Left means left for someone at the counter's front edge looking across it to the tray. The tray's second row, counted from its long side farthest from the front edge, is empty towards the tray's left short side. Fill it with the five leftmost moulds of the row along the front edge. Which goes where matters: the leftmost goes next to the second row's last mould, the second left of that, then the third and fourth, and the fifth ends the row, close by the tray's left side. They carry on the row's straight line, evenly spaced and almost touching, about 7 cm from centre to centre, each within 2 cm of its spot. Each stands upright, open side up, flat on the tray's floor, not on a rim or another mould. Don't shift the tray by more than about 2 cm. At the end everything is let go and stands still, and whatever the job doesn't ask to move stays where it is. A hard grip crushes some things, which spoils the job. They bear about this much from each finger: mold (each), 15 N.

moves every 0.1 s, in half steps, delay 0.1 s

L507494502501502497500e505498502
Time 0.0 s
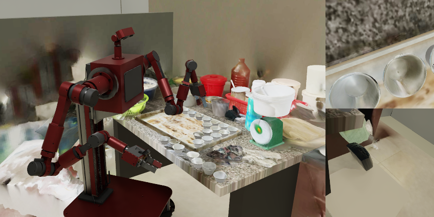C520 R493687564587536465475469408092e362702588 L568685769531595492531482407092e522685750

L530474502503508486500e519494512
L559446504507516474500e536490527
L582420504514524463500e554482542
L596394499519532454500e565474555
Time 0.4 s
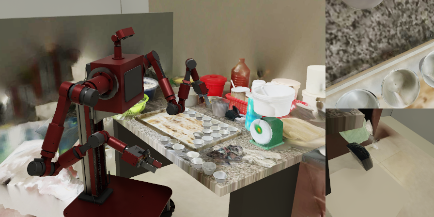C520 R493687564587536465475469408092e362702588 L576678770542590493520483404092e527684755

L600368493526540448500e577464565
L596348482530544444500e583452576
L582336468534548443500e586440588
L559332453541554444500e585426598
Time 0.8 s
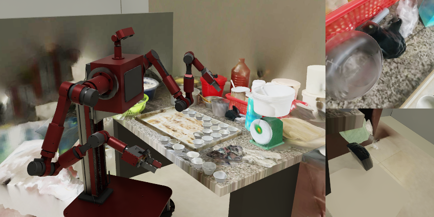C520 R493687564586536465475469408092e362702588 L597650767571569490485502401092e543676770

L537342444549556448500e580414607
L512364434553556453500e571406610
L491398435556554460500e558400615
L476436441559554470500e543394616
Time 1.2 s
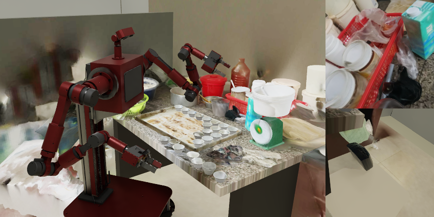C520 R493687564586536465475469408092e362702588 L603619754585546476454547425092e559658793

L466472453561548480500e530390617
L460506472560542489500e516388613
L456532495557538498500e500392611
L455556517553530506500e488400605
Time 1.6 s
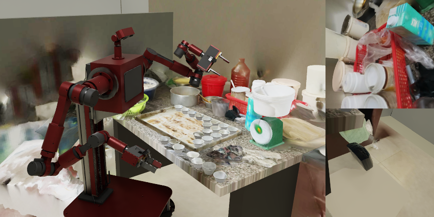C520 R493687564586536465475469408092e362702588 L595616745580549466442577474092e564635817

L456566537549522512500e478408598
L455570551540518517500e472420585
L455566557533512520500e466432576
L459558556528508519500e469442560
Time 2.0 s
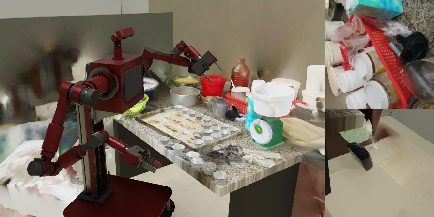C520 R493687564586536465475469408092e362702588 L585631753568568473432573511092e560617837

L465546549521504516500e473456548
L473532538513502512500e478468534
L484516521507502506500e486482520
L494506507e496492506
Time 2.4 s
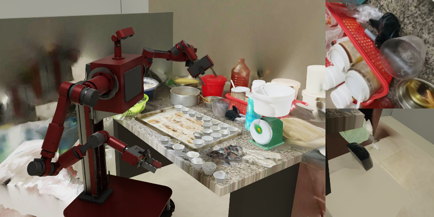C520 R493687564586536465475469408092e362702588 L579640763559578481425562523092e555608847

hold
hold
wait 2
L500500500e502500499
L495508504498500505500e498508505
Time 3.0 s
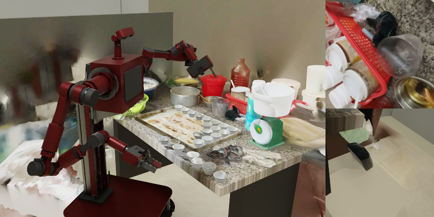C520 R493687564586536465475469408092e362702588 L578640763559579481425562524092e554608848

L489520506496498512500e490516514
L484528508494498517500e487522522
L479534512491498521500e479532531
L474538516487498524500e472536538
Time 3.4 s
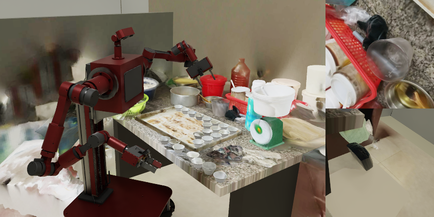C520 R493687564586536465475469408092e362702588 L575645764551583478419555521092e551611852

L470538516486498526500e465536543
L465536515485498529500e461532544
L461532516484498527500e455530546
L459522517482496526500e451524546
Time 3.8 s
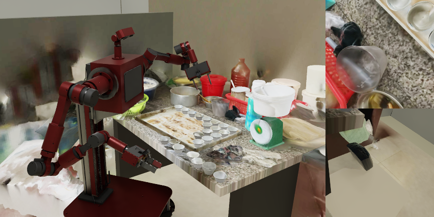C520 R493687564586536465475469408092e362702588 L568652767534589469409540514092e544618861

L461516515482496526500e448518545
L461510510483496523500e449508542
L460504508482496521500e449500540
L461494504484498519500e449496536
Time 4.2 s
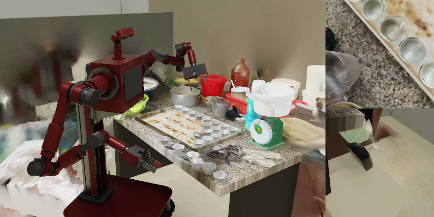C520 R493687564586536465475469408092e362702588 L559655770519588457403524507092e533621871

L461492499485498516500e455488529
L463486497484500514500e457484527
L464484494488502513500e462480523
L466484489489502510500e470476517
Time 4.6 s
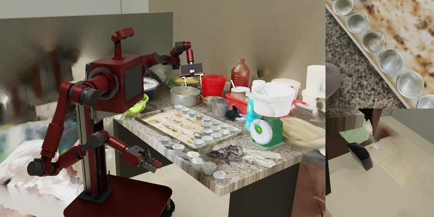C520 R493687564586536465475469408092e362702588 L551652769509584447401513505092e523619877

L469482486488502509500e473478514
L472482487489502506500e478480510
L475484486491502505500e485482506
L481488488496502506500e492482503
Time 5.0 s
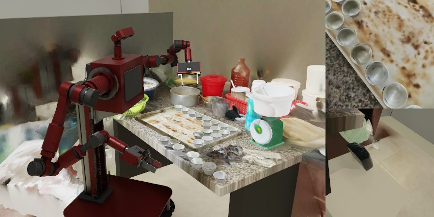C520 R493687564586536465475469408092e362702588 L545647766503579439400508505092e518615880

L484492491497502503500e494486502
L492494495e494494502
Le498498501
hold
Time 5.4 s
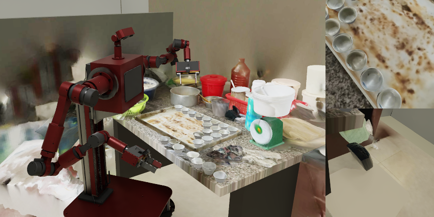C520 R493687564586536465475469408092e362702588 L542646764501578437400506506092e517612880

hold
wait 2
L499502498503502501483
L499502496504502500483
L494506489508504499495
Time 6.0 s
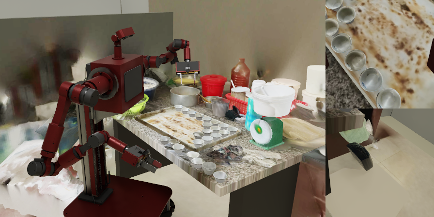C520 R493687564586536465475469408092e362702588 L542646764500579438400506507079e517606879

L490510480513510500500
L485518465519516499500
L480524452523520498500
L471534434525530497500
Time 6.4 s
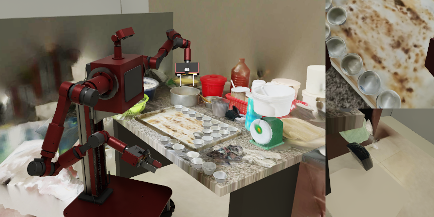C520 R493687564586536465475469408092e362702588 L539648758496584446402506517076e518576869

L464542420525538497500
L461544406521542494500
L456548397521546494500
L453550391518550496500
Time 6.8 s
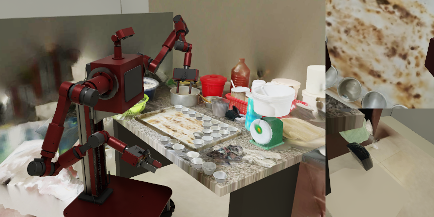C520 R493687564586536465475469408092e362702588 L532656739486592463411505545076e531551834

L451554390513552495500
L453552390506550498500
L453552390504550500500
L451552390503550503500
